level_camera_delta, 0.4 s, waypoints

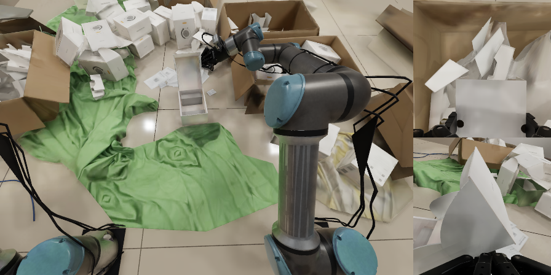R -41 612 713, -83 55 -2, -14 -18 97, 0. L -871 481 570, -1 100 4, -31 -4 95, 84. Camera 751, 1 89 46, 100 -1 0

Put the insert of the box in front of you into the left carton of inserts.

R500500500500500500500 L497503499500500500485
